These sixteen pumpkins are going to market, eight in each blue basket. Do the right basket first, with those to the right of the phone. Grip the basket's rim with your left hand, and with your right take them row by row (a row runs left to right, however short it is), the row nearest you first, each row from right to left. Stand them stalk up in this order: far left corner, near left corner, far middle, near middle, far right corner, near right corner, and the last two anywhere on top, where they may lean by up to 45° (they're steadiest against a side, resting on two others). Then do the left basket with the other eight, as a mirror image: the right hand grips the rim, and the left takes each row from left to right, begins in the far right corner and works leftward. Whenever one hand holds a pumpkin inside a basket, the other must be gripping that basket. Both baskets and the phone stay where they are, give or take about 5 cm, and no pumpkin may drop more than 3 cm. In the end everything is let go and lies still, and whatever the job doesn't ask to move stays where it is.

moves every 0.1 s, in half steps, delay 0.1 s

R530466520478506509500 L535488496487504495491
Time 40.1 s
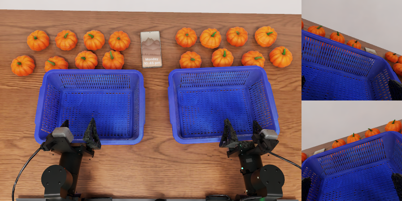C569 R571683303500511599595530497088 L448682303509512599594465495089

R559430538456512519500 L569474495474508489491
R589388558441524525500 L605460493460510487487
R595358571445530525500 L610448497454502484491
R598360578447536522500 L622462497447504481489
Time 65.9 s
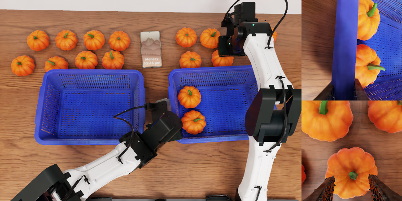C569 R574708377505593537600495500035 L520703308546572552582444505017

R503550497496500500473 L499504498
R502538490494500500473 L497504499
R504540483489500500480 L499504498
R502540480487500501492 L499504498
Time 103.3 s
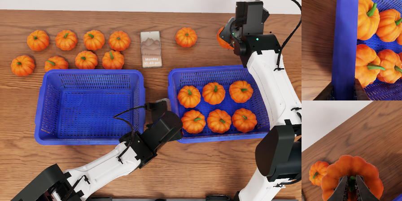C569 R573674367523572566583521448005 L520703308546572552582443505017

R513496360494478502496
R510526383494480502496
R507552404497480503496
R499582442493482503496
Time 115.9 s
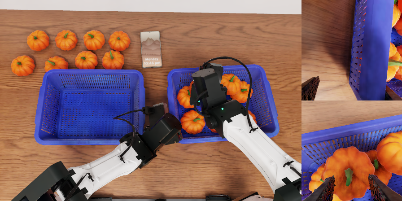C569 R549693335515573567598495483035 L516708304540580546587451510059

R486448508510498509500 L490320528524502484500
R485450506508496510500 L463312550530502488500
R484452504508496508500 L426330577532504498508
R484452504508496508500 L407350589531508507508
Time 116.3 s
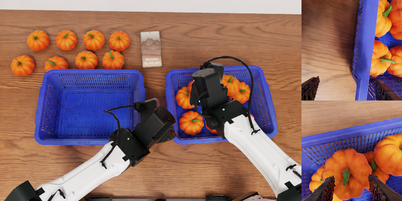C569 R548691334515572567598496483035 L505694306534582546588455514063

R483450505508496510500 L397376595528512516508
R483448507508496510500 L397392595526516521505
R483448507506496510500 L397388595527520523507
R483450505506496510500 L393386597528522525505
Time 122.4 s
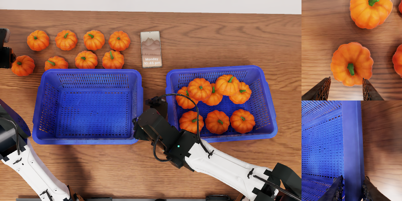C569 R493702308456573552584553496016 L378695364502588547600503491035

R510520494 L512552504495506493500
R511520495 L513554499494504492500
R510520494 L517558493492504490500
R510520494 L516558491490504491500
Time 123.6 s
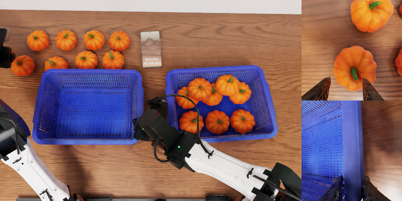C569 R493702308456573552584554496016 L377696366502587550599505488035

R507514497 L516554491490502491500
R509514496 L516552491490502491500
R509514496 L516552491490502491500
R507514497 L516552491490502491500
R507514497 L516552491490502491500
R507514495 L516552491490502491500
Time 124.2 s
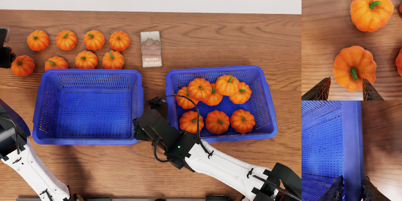C569 R493702308456573552584554496016 L377696365502587549599504488035

R507514495 L514548492490502491500
R507514497 L510538494492500492500
R509514496 L507524495496500495500
R507514497 L506510498
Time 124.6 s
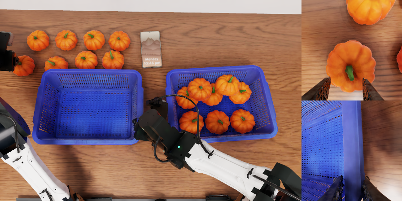C569 R493702308456573552584554496016 L378701364505588546599501488035

R507514495 L504508500
R507514497 L504506500
R509514496 L504506500
R507514497 L504506500
R507514497 L504506498
R507514497 L502506499
R507514495 L502504499
R507514495
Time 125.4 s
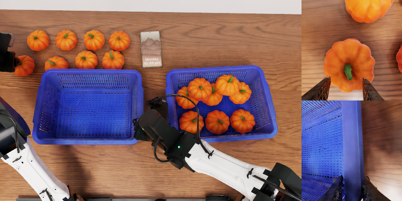C569 R493702308456573552584554496016 L379702364505589546599500488035

R507512497
R507512497
R507512497
R507512497
R504502498499500498490 L502522506498490494500
R500492500501500502490 L504544509497480488500
R500492500 L505560511496476484500
R500492500 L510570509493476483500
R499492498 L511546506495482489474
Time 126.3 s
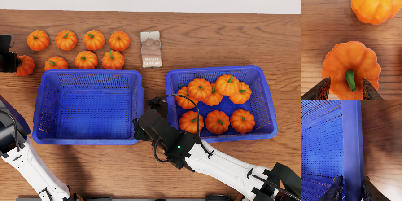C569 R493702308456573552584554496016 L378707365505588547600497495035

R497492499 L510528504497490493474
R497492499 L508530492492496497480
R500494500 L506532489491500499491
R500492500 L509534485490502498494
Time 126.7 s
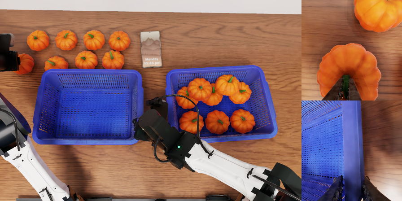C569 R493702308456573552584554496016 L377708367505587550600495500007

R500492500 L509534485490502498495
R500492500 L510470487494500500495
R500492500 L509406490499500503495
R497492499 L507356491505504507496
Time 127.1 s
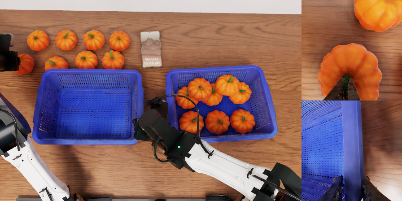C569 R493702308456573552584554496016 L378708366506588547600493499006

R497492499 L497310508521506515496
R500494500 L542312506525516518496
R500494500 L596330492522526517496
R500494500 L635364476520528516496
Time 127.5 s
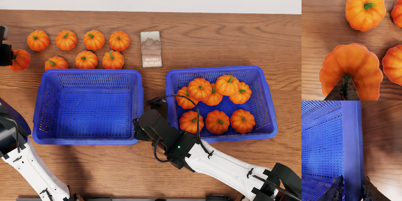C569 R493702308456573552584554496016 L382691364507588547600494496005

R498494501 L651400467514526514496
R498492501 L647438453506520510496
R497494499 L640460441501514508496
R497492499 L641468437499512507496
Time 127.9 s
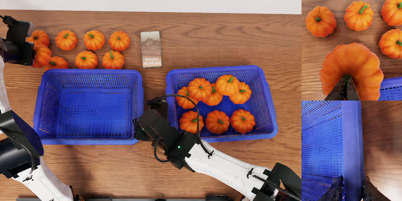C569 R493702308456573552584554496016 L408680359511586550598498480005

R500492500 L643468438500510506496
R500494500 L644464440502512506496
R498494501 L643466438502512504496
R498494501 L640472441503510503496
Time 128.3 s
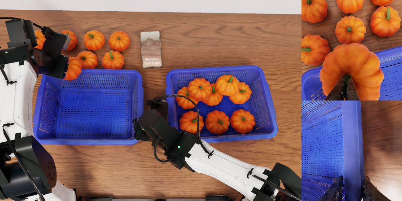C569 R493702308456573552584554496016 L434680349517588544595498469005

R498492501 L638478442503510503496
R497492499 L629496446503510501496
R497492499 L622512449504508500496
R500492500 L593558459498506501496
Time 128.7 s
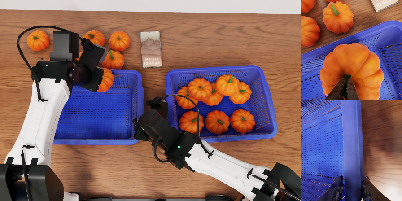C569 R493702308456573552584554496016 L463682339524588541589496456005

R500494500 L570596466494504502496
R498492501 L540600477494506502496
R498494501 L525596481496510500496
R498492501 L511558489497508499496
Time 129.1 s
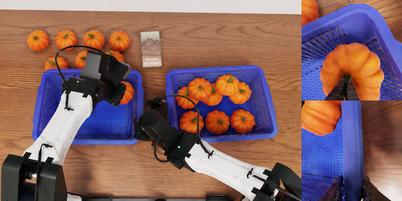C569 R493702308456573552584554496016 L473696335527588538587495451005

R500492500 L507524491
R498492501 L494498502502500499497
R497492499 L480494508503496501497
R497492499 L482494508
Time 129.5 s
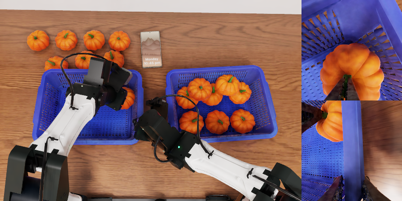C569 R493702308456573552584554496017 L474702334528589536586493450005

R498492501 L485494506
R500492500 L492494506
R500492500 L493494505
R498492501 L493494505
R498494501 L493494503
R498492501 L493494505
R498492501 L493494505
R497492499 L493494505
R497492499 L493494505
R498492501 L493494505
R500492500 L495494504
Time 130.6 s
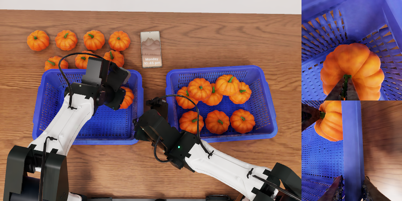C569 R493702308456573552584554496017 L472702334527589536587493450005

R498492501 L497494503
R498492501 L497494503
R498492501 L497494503
R498492501 L497494503
R498492501 L499494503
R498492501 L499494503
R497494499 L499494503
R497494499 L499494503
R498494501 L499494503
R501494502 L499494503
R500494500 L494510507
R498494501 L488524512
R498494501 L489532511
R498494501 L495542498
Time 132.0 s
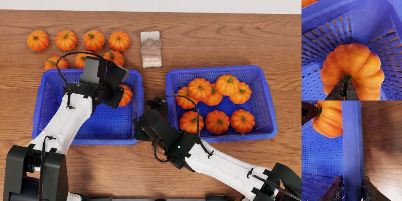C569 R493702308456573552584554496017 L471702336527588539587495451005

R498494501 L500538489494502500532
R498492501 L499530487494500500532
R498494501 L497466488497494497520
R498494501 L494410490498486496500
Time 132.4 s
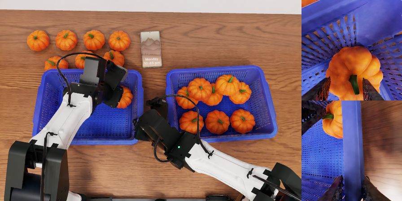C569 R494702308456573552584554496017 L470704336526589537587494451035

R498494501 L463402515489452494500
R498494501 L437408550484422494500
R498494501 L393456564475402491500
R498494501 L366496573471396488500
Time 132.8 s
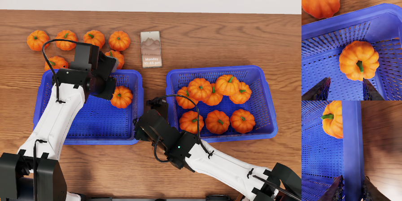C569 R494702308456573552584554496017 L463690337520592534596489472036

R498494501 L352512575474396489500
R498494501 L352508577478400490500
R498494501 L357504577484404492500
R498496501 L357508577486404493500
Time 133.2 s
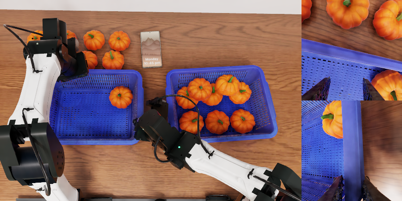C569 R494702308456573552584554495017 L439690348508596526595485527036

R496496502 L363520572489402494500
R498496501 L366528569490400496500
R498496501 L397546554490406498500
R498496501 L423560543493410499500
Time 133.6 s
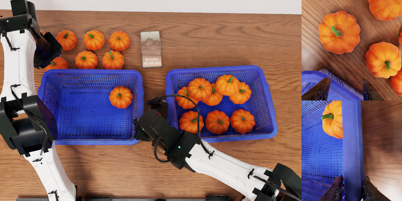C569 R494702308456573552584554495017 L416692359499598522571485569036

R498496501 L459550521496438500500
R498496501 L482532510497462499500
R498496501 L498524505498484496500
R498496501 L506532508500496496500
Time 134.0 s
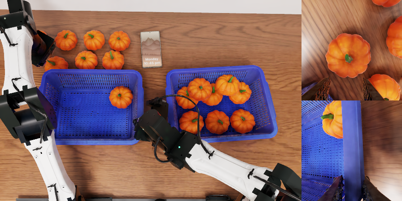C569 R494702308456573552584554495017 L411697362495598519548486587036

R498496501 L506532508
R498496501 L507532501496498495500
R498496501 L508530494493498494500
L508530494494498496500
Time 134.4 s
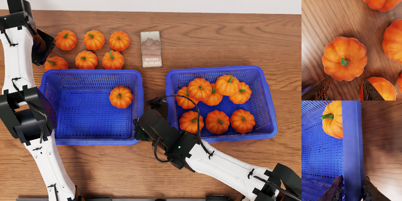C569 R494702308456573552584554496017 L411698364495598521548484586036

L507530495494498496500
L507530495494498496500
L507528495494498496500
L507528495494498496500
L507528495494498496500
L507528495494498496500
L507528495494498496500
L507528495494498496500
L506524498
L504514500
L503504501
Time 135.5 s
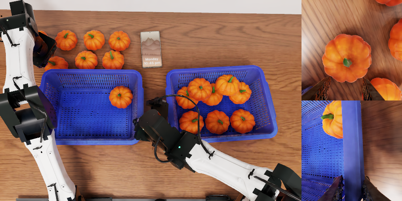C569 R494702308456573552584554496017 L411701363496598518547486587036

hold
hold
L498520505
L496542510
L492558508
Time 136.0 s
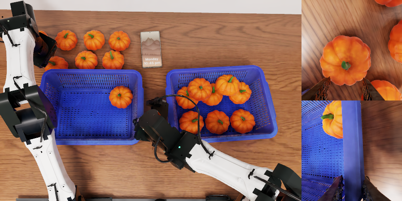C569 R494702308456573552584554496017 L411704364496598520547485587036

L492564506
L494544500497500499473
L495522498497500499473
L500516494496502500480
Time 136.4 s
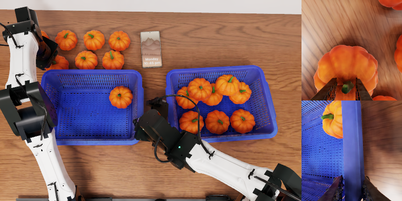C569 R494702308456573552584554496017 L410710366496598520547484587015

L501516491496502500492
L499516492496502500495
L500516489494500500495
L500462489498502501495
L500406489501502502495
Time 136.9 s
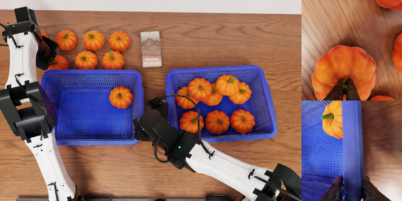C569 R494702308456573552584554496017 L410710366496598520546484587006

L498344496516510506495
L491298519538516514496
L529306497541532515496
L565310475542544517496
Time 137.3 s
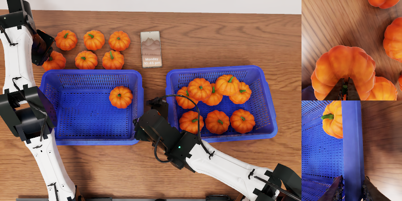C569 R494702308456573552584554496017 L411693364496597524551481584006

L607348434528552514496
L634396407512558512496
L646446378494558507496
L638472364487554505496
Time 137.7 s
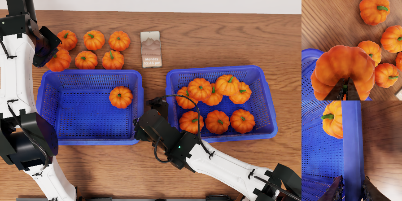C569 R494702308456573552584554496017 L426677352498595532569478569006

L631474363489552505496
L628470371493550503496
L625472378496550502496
L623480379496548500496
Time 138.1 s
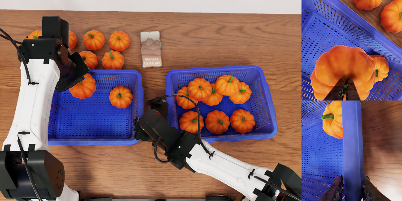C569 R494702308456573552584554496017 L447677331504598521585485550006

L615504396501546497496
L609524413507546495496
L585560434507540495496
L565582447505536496496
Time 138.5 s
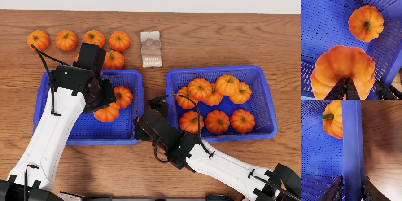C569 R494702308456573552584554496017 L466682315510598517595485528006

L534600462498528501496
L518602475496522502496
L508560488498514501496
L506528489496512502496
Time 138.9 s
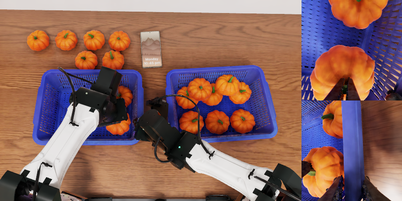C569 R494702308456573552584554496017 L472700310513598515597485517005

L499500498502506499496
L490492508504500498496
L492492506
L493492505
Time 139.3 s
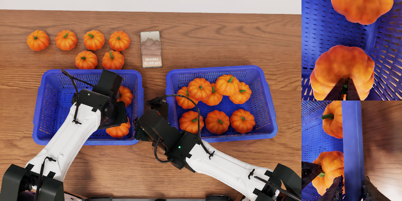C569 R494702308456573552584554496017 L471702310512598513598486517005

L497492503
L499492503
L499492503
L499492503
L499492503
L499492503
L499492503
L499492503
L501492502
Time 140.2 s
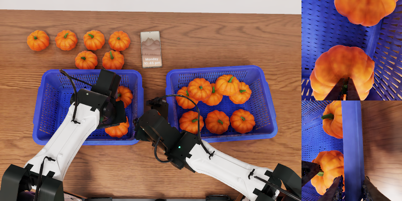C569 R494702308456573552584554496017 L471702310512598513598486516005

L501494502
L501494502
L502510506
L505526507
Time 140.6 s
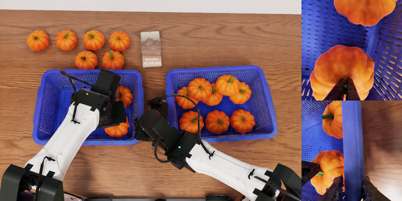C569 R494702308456573552584554496017 L471702310513598513598485515005

L503532503
L500532496
L502522495496500502531
L502512495498500501531
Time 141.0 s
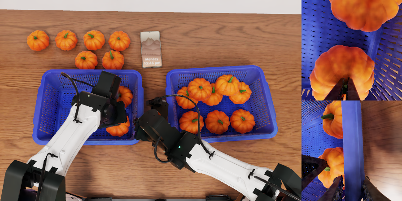C569 R494702308456573552584554496017 L471706311513598515598485515016

L501456502503500501520
L498406510506500500500
L477396555510504502500
L460408606515506505500
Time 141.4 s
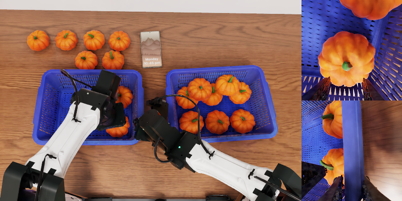C569 R494702308456573552584554496017 L470701310511599510598487516036

L437446628510512513500
L424482629504516520500
L419492634506522524500
L416488637508524525500
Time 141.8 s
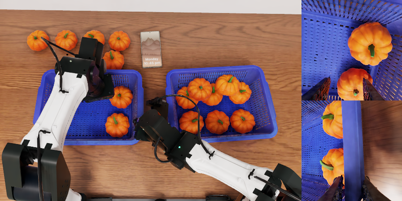C569 R494702308456573552584554496017 L460692330509598515599489513036

L420494635507524523500
L422502630507522521500
L427516622503520518500
L431526614502518516500
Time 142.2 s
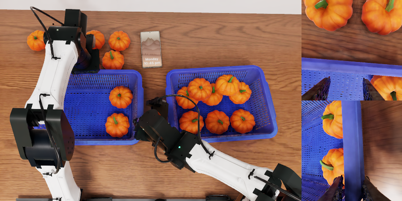C569 R494702308456573552584554496017 L446693355501598518600499503036

L443532597504514514500
L452532581503510512500
L473518548501508508500
L485506526502506506500
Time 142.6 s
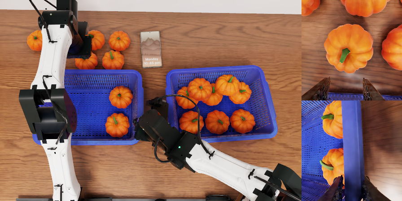C569 R494702308456573552584554496017 L438698368498598518600502498036

L500508511503504501500
L509516511503502497500
L508518508
L506516500
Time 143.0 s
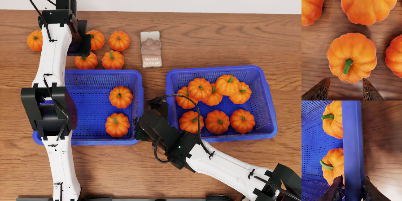C569 R494702308456573552584554496017 L438700371498598520600503496036

L506514498
L504512500
L504510500
L504508500
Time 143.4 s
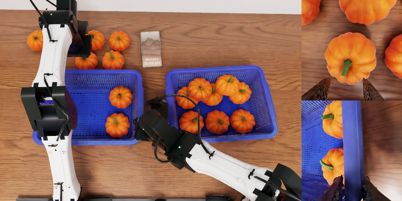C569 R494702308456573552584554496017 L438700370499598519600502496036

L504508500
L504508500
L504508500
L504508500
L504508500
L504508500
L504508500
L504508500
L504508500
L501526502498530505500
L497546503496562512500
L496560500494584518500
L493564499493594520500
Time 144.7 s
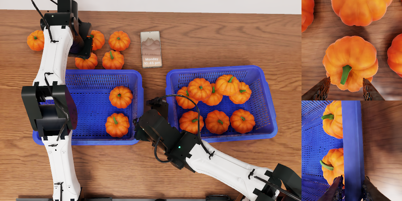C569 R494702308456573552584554496017 L438704372499598520598505481036

L494542496495570515473
L494520496498544510473
L491522489494522507479
L488520488494518507492
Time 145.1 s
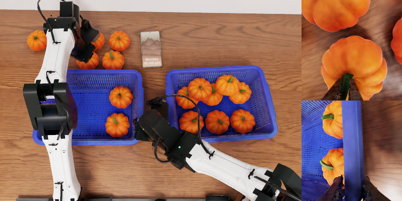C569 R494702308456573552584554496016 L439708374500598521588510454008

L490520487493516505495
L490520487493508505500
L490470487495504504500
L489420485497502503500
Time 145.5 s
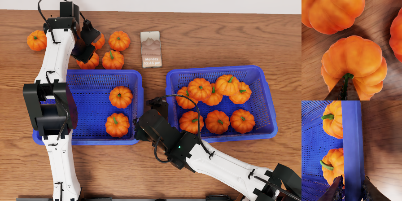C569 R494702308456573552584554496016 L439708374500598521585511448005

L489362494513500505496
L486318519535496507496
L494318496539492505496
L501308482544488506496
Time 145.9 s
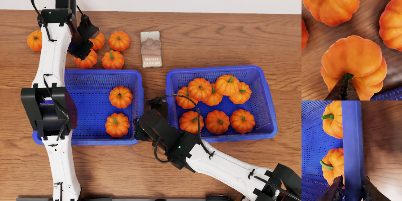C569 R494702308456573552584554496016 L439693371500597523585512448005

L521342420525486507496
L540390368503486507496
L548442341487484505496
L546466340484484504496
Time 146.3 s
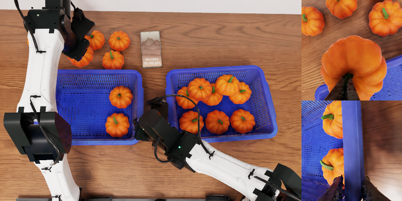C569 R494702308456573552584554496016 L444675354497596526587516453005

L532502374493482503496
L522530408502482504496
L513562449505484502496
L505582470503488503496
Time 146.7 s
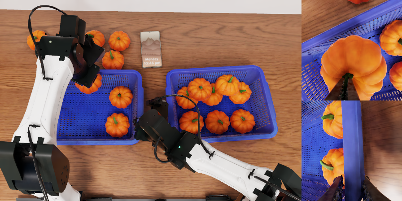C569 R494702308456573552584554496016 L450683337496598521590513457005

L499594483497490503496
L496596486493492505496
L500558494495494504496
L499532492495496504496
